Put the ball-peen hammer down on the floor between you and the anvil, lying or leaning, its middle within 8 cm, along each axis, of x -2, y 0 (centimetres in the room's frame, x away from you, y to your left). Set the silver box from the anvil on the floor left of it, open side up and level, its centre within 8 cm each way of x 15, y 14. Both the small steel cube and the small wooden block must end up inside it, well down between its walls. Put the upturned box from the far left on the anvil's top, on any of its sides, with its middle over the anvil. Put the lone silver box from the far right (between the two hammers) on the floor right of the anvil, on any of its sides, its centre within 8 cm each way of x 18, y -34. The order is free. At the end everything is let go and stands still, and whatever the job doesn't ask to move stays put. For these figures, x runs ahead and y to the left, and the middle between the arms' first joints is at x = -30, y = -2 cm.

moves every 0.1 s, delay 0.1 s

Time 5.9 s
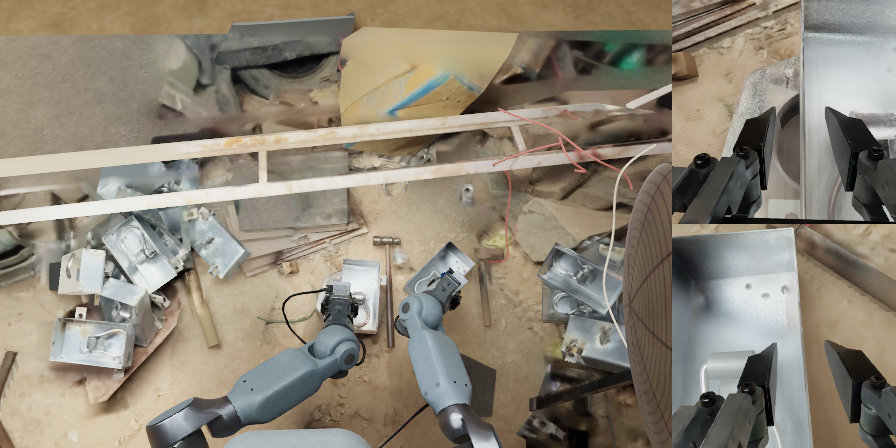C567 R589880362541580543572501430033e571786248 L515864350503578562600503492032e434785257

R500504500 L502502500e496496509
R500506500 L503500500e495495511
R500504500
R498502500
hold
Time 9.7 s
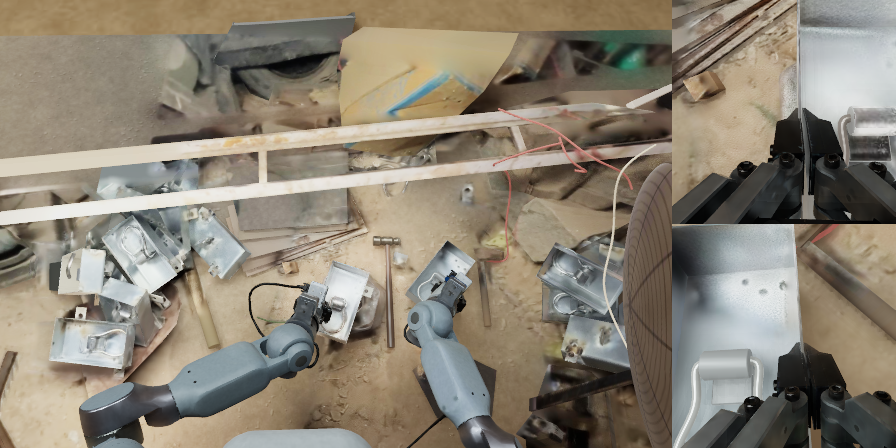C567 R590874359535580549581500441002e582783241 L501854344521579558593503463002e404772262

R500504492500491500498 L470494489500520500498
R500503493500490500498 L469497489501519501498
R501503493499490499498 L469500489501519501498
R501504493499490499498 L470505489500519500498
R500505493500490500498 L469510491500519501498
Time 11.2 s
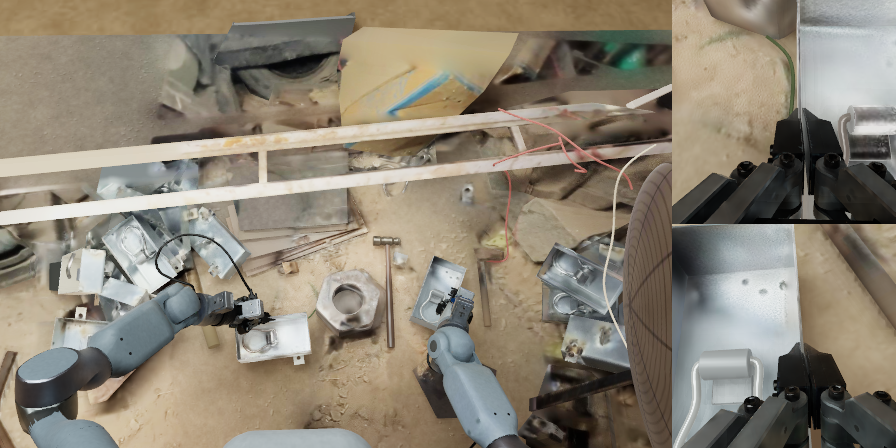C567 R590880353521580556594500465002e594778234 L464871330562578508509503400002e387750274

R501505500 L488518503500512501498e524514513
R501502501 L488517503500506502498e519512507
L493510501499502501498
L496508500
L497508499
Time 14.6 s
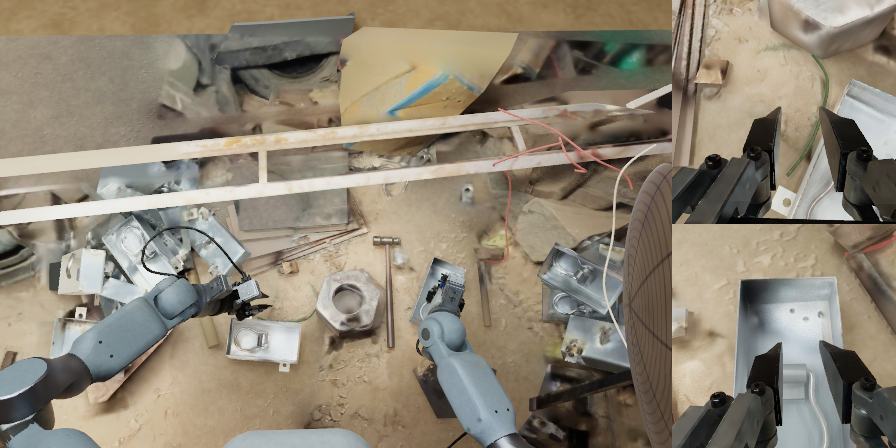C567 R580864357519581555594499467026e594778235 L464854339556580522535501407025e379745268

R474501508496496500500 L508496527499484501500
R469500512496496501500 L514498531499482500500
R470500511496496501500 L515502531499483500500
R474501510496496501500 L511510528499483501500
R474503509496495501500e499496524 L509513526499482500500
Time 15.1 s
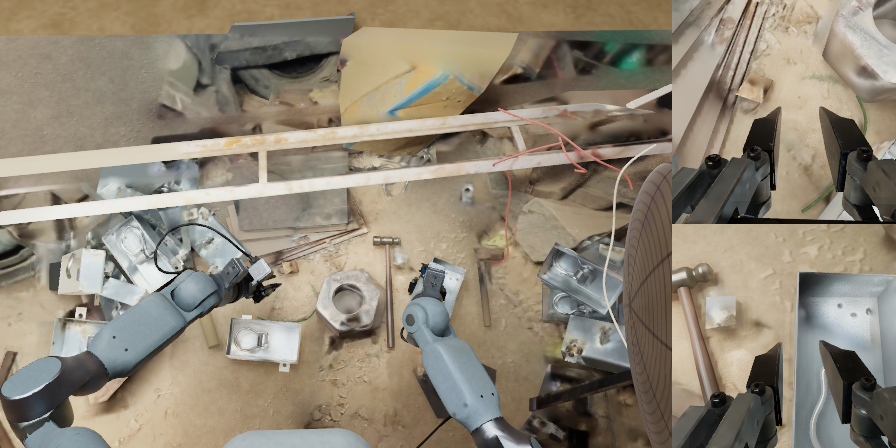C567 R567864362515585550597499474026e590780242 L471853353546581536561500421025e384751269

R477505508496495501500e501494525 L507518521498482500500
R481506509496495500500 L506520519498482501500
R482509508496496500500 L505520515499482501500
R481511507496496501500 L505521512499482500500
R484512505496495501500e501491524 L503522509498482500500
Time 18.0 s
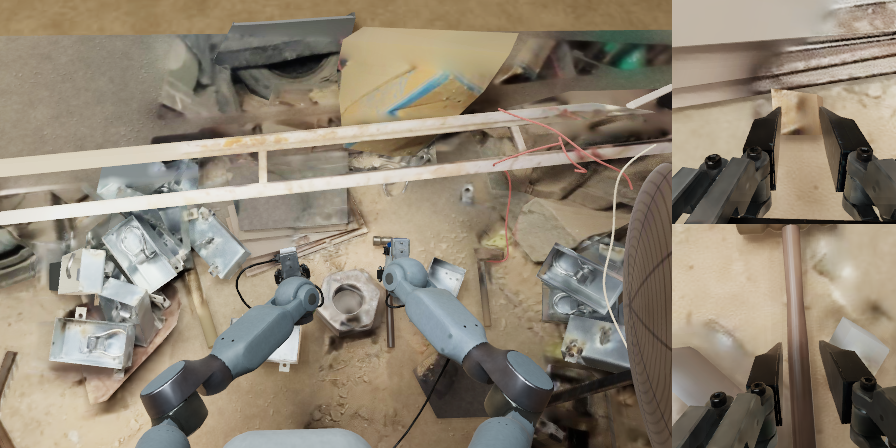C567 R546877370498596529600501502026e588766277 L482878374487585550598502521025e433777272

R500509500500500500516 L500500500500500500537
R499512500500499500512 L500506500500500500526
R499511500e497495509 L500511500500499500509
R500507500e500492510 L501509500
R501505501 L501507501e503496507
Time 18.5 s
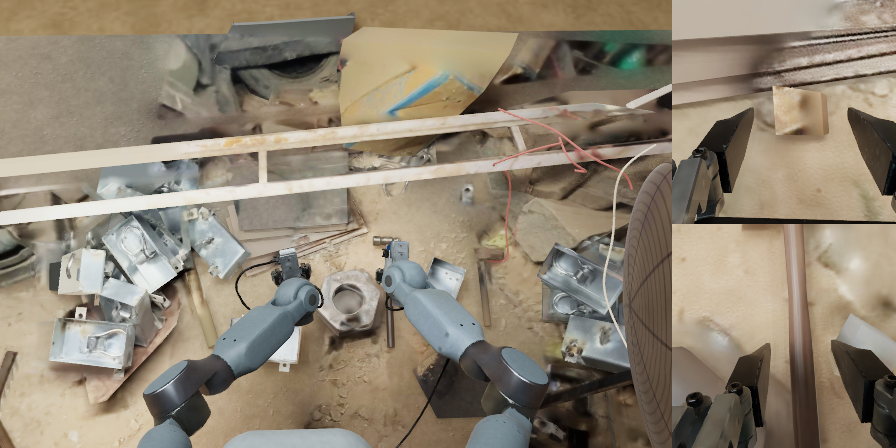C567 R546881369498596529600502502042e586766278 L481881374487585550598502522061e434777272

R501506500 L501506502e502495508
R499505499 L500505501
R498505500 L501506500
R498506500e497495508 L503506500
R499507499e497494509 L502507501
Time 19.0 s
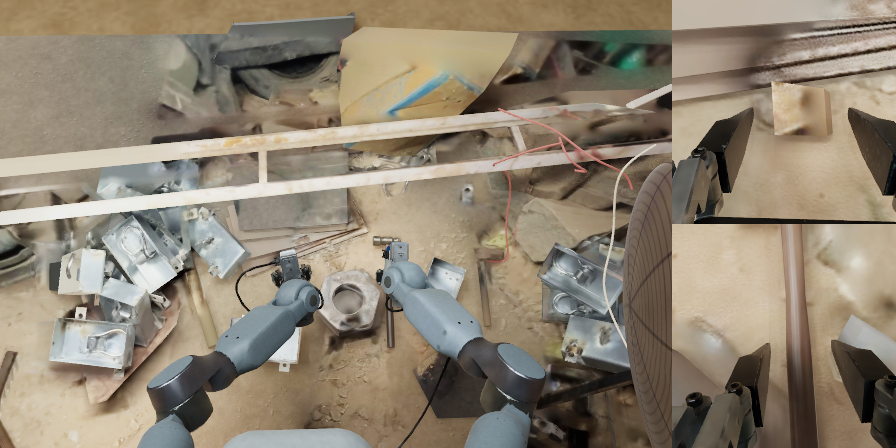C567 R546884370498596529600501502042e585765280 L481884374487585550598502522061e435776274

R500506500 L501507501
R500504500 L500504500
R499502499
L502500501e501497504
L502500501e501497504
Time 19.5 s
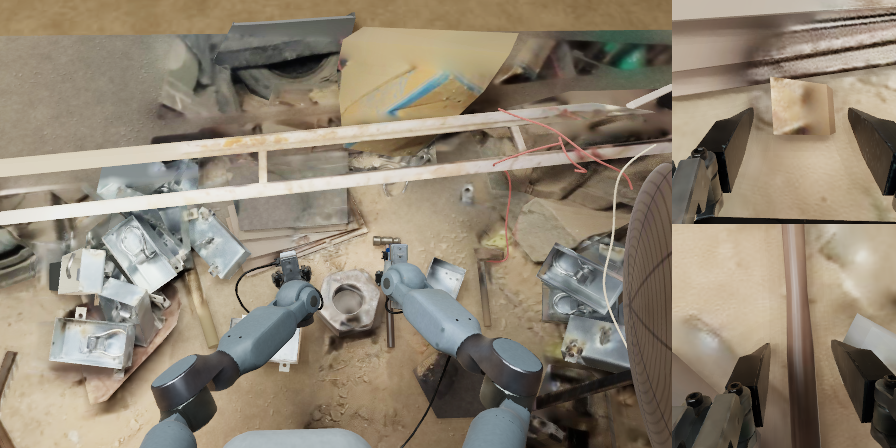C567 R546886370498596529600501503042e585764282 L481886374487586550598502522061e437776275

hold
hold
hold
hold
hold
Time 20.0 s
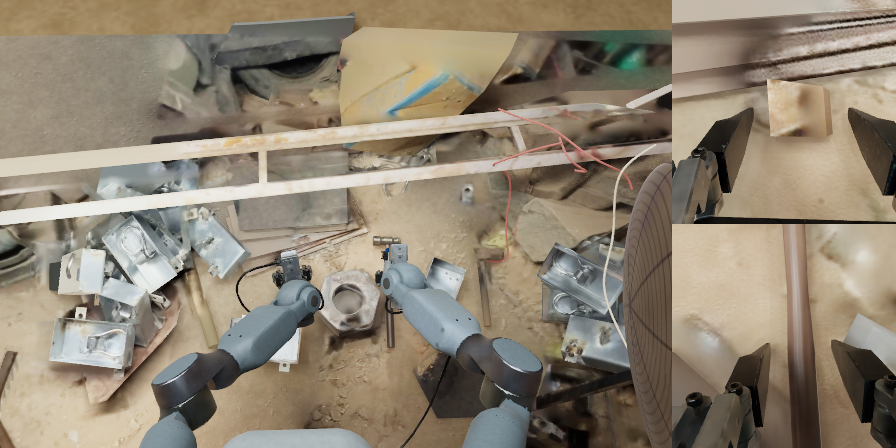C567 R546886370498596529600501503042e585764282 L481886374487585550598502521061e437775276

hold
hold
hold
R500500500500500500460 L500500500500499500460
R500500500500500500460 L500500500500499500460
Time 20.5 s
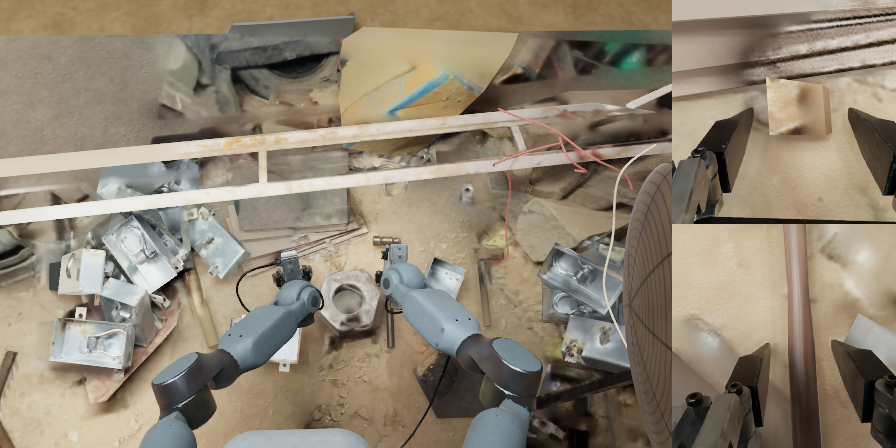C567 R546886370498596529600501503036e585764282 L481886374487585550598502522056e437775276

R500500500500500500469 L501499500500500500466
R500500500500500500483 L501499499500500500480
R500500500500500500483 L500500499500500500480
R500499500500500500483e501494506 L499501499500500500480
R500490500e508490506 L499489500e489496504
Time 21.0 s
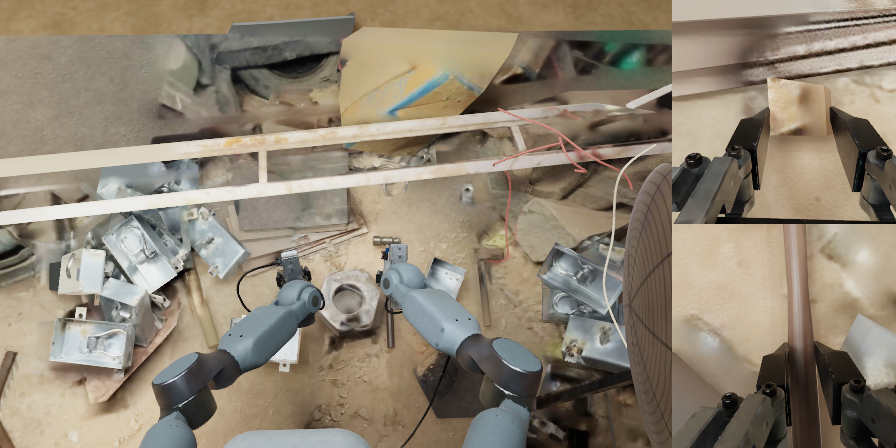C567 R546886370498596529600501503018e585764282 L482885374487585550598502522038e436775276

R500480500 L499478500e482495503
R499472504 L502469504
R495469507 L507470502
R495479506 L505481502
R495490506 L503492502
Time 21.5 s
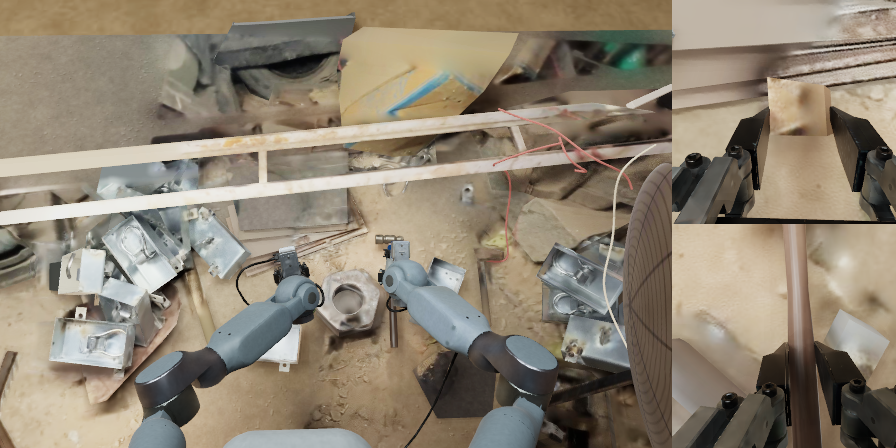C567 R547878368499596528600500503018e591760283 L481876374486585550598503522038e430774276

R497495504
R499496504
R498496504
R498496504
R498496504
R499497503
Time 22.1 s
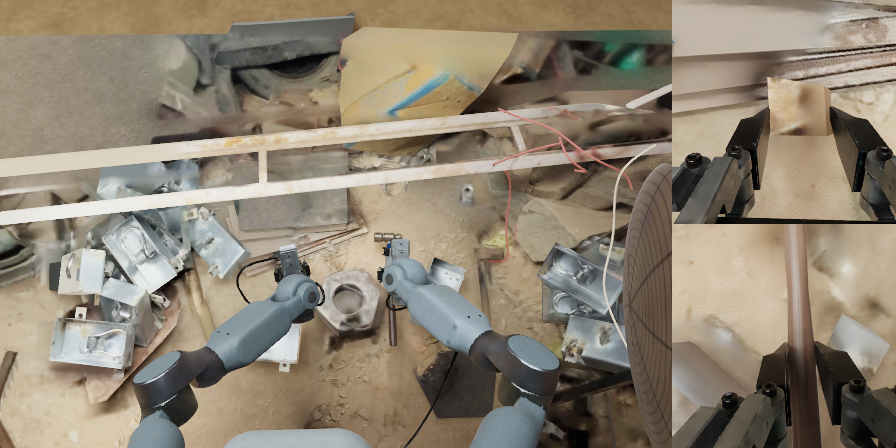C567 R546876369499596529600501503018e591759283 L481874374487585551598502522038e429774276

hold
hold
hold
L496497491499501500490
L492493483
L489491475500502500490
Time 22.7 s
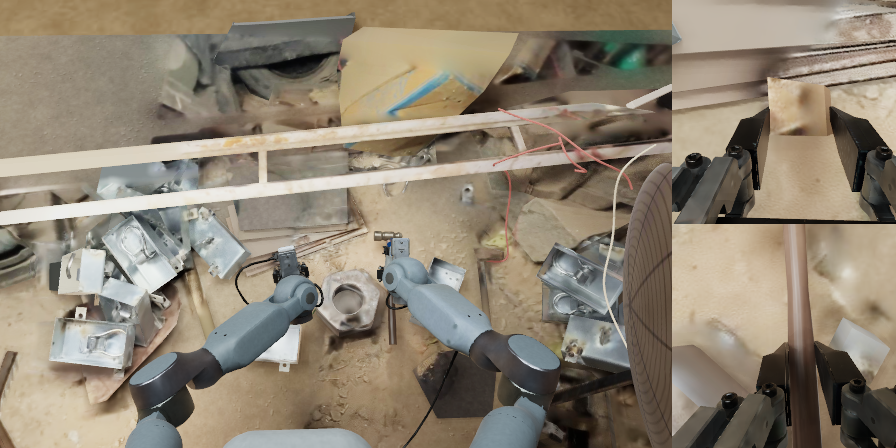C567 R546876369498596529600501503018e591759283 L480874372487586550598503521038e426774275

L491490470500504500490
L490492467499505499490
L490493467499505499490
L489495468499504500490
L491496467499504499490
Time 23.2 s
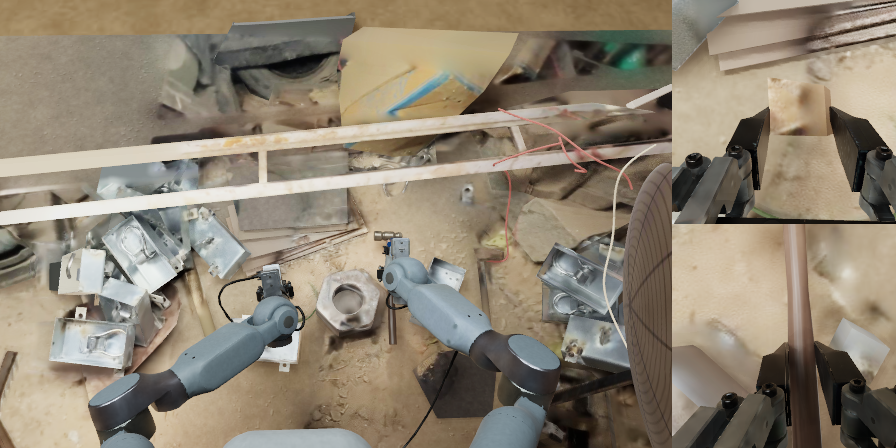C567 R546876370498596529600501503018e591759283 L471870357489586549599503516038e409774265

L491497468499505499490
L489499470500504500490
L491499472500504500490e481497477
L492500472499505499490e482497477
L492500475499504499490
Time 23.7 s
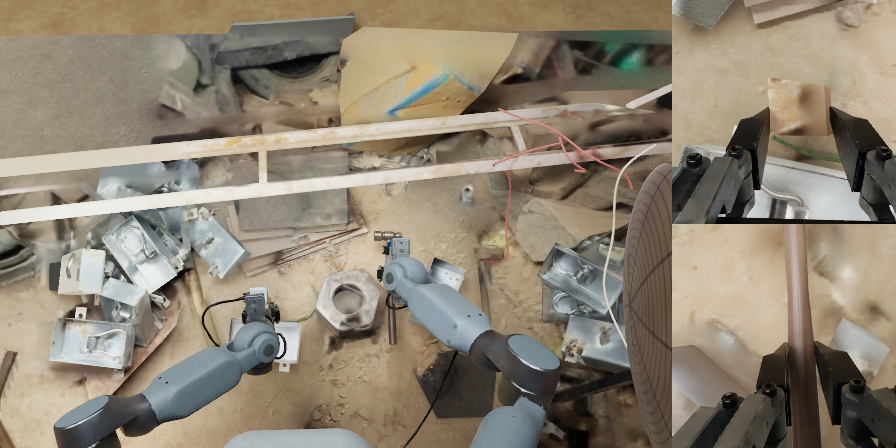C567 R546876370498596529600501503018e591759283 L464869340493587549600503508038e396771254

L491499478499504499490
L494499479499504499490
L492500479499504500490
L495501481500504500490
L495500483500504500490
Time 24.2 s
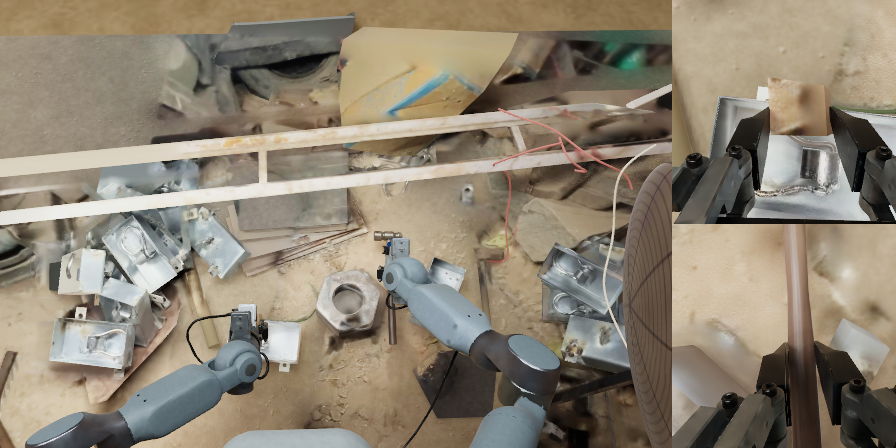C567 R546876370498596529600501503018e591759283 L459869331496588548600503503038e388767248

L496500484499504499490
L496500486499504499490
L498500491
L499501493499503500490
L499500493499504500490
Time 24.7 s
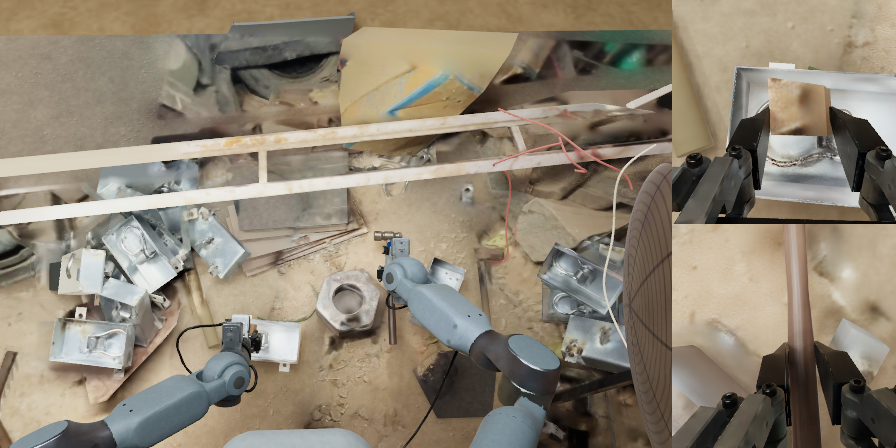C567 R546876370498596529600501503018e591759283 L456869324499588547600502497038e383764245

L498500495
L500500496500502500490
L500500494500504500490
L498501492500504500490
L498501492
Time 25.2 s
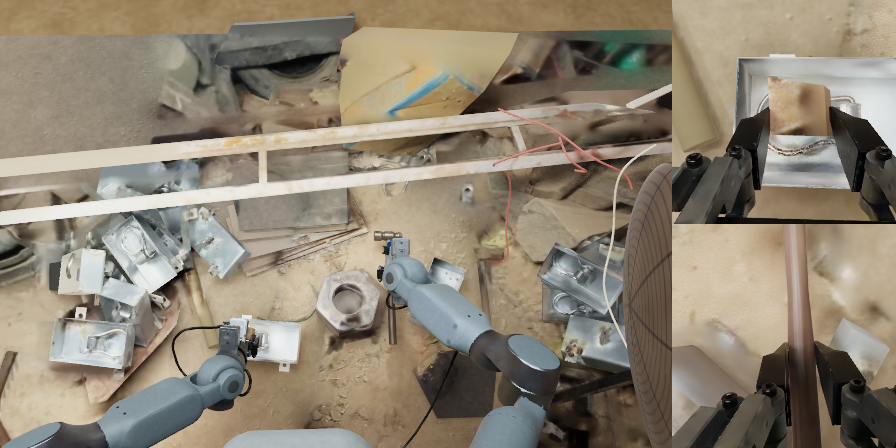C567 R546876370498596529600501503018e591759283 L454868322501589546600503492038e381762244

L500501495
L501500498
hold
hold
L502508500
L502515500
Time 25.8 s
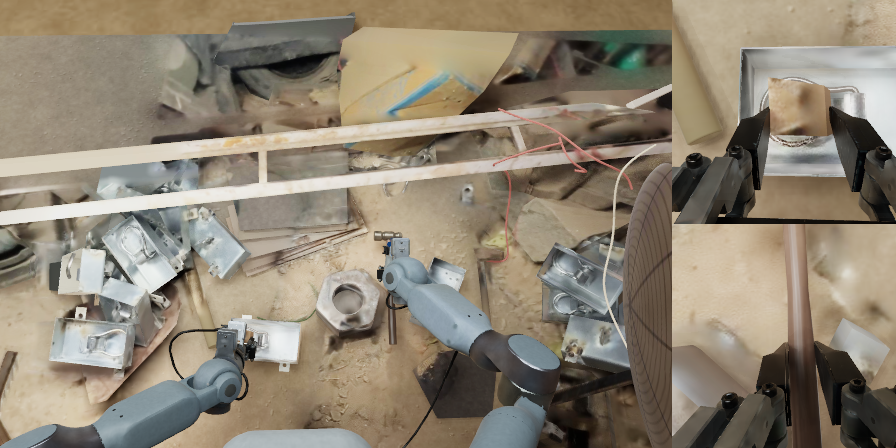C567 R546876370498596529600501503018e591759283 L453869320502589546600503491038e380761243

L501519499
L500519499
L500517499
L500515499
L501510500
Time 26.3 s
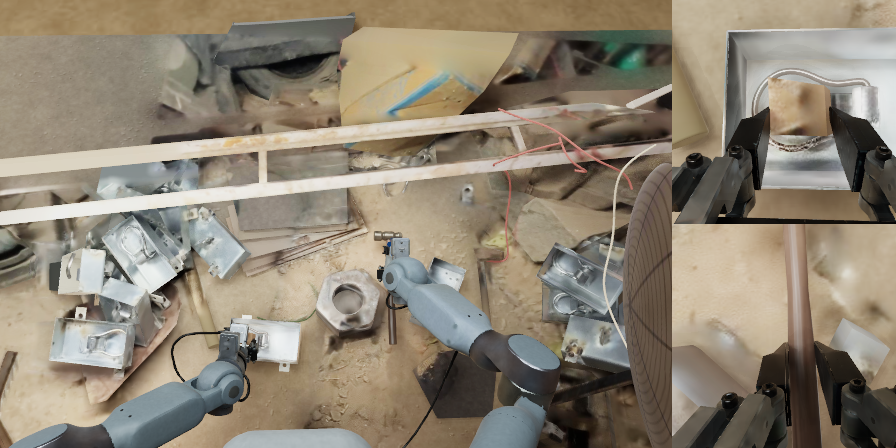C567 R546876370498596529600501503018e591759283 L454877320502589546600503491038e383764244

L501508500
L502507500
L501505499
L501506499
L502507500
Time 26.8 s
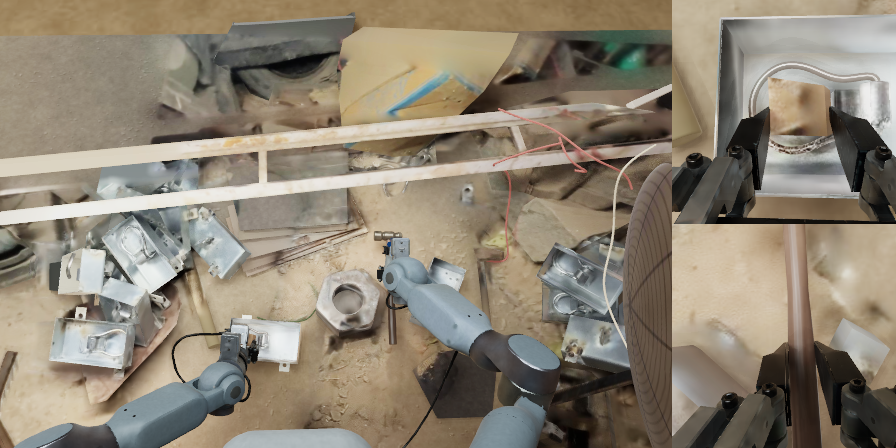C567 R546876370498596529600501503018e591759283 L454880320502589546600503491037e384765244

L502508499
L501508499
L501505499
L501502500
L502501500
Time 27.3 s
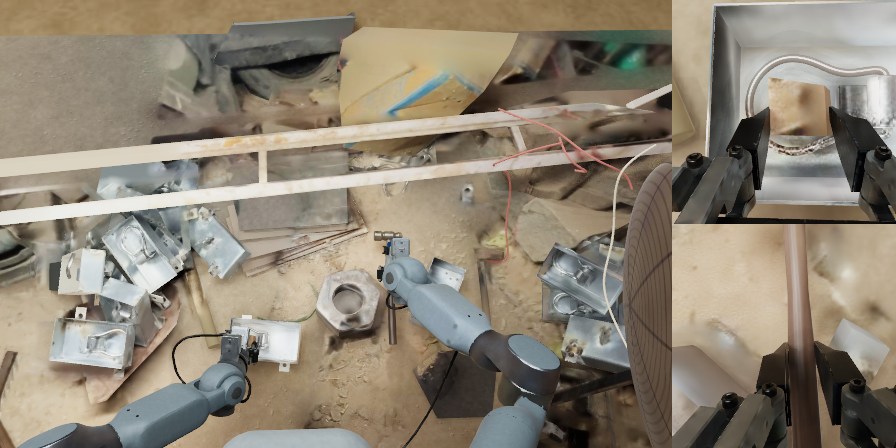C567 R546876370498596529600501503018e591759283 L453883320502589546600503491037e385766244

L502501500
L502501500
L502500500
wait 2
R499490498501498499490 L501500500499500500514
R498479497502495498490 L501500500499500500509
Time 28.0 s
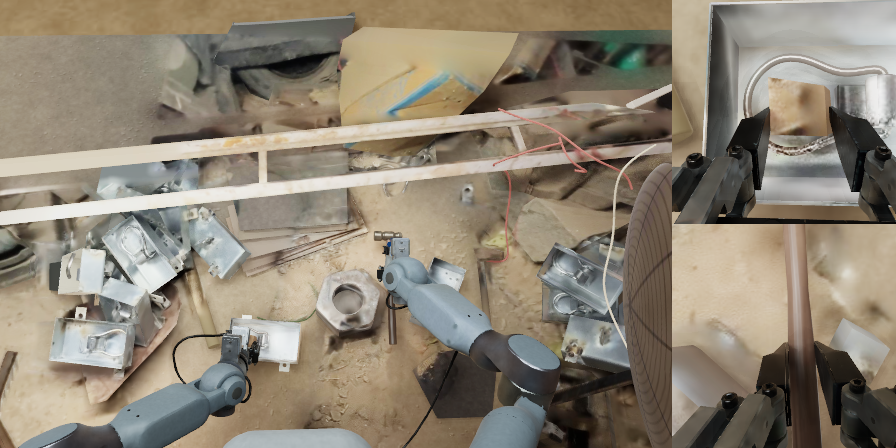C567 R546875369499596529600501503018e592759283 L454883320502589546600503491038e385766244

R489475491503491496490 L500499501500500500507
R481475484504489496490
R480483483503491498490e511487502
R480490480503490497490e508488504 L499492500501499500500
R480493477504487494490 L499485501501497499500
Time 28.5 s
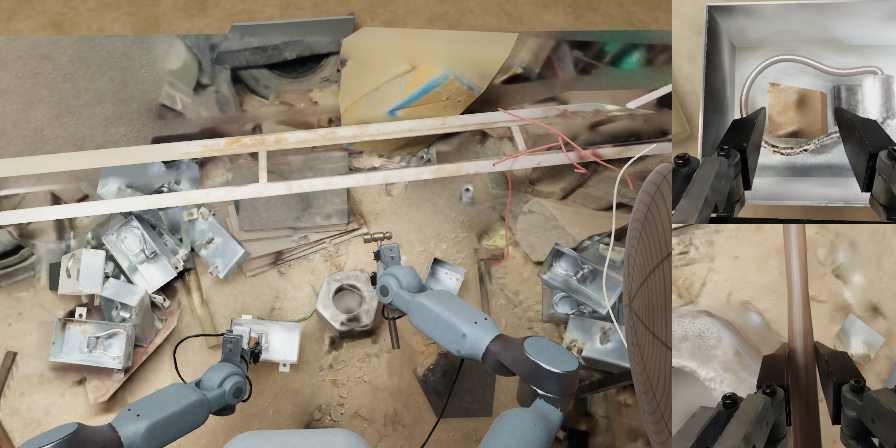C567 R541865364499594534598495517018e598754281 L454882320502589546600503491045e385766244

R474496472504486495490 L500480502502495498500
R472498470504486495490 L499477504503494498500
R474501469504487495490 L498478505502494498500
R474502469504487495490 L497479508502494498500
R472502469504486495490e494500506 L495480513503494498500
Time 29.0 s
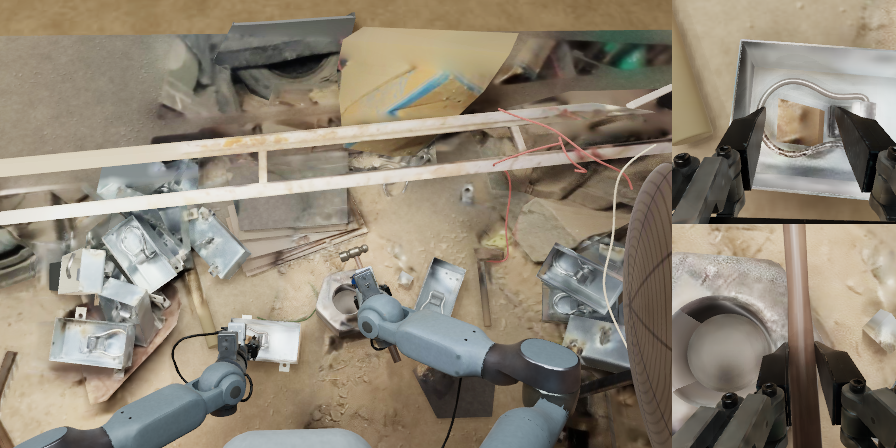C567 R530863353500591542591482538018e599754281 L453873322500587549600500500045e383764242

R472502469504486495490e492499508 L494483514503494498500
R473501471505486495490 L492487517503493498500e501502496
R474500473505486495490 L492489519503493498500e503504497
R474501471504486495490 L491492520503493498500
R474502469504487495490 L490495520503494498500
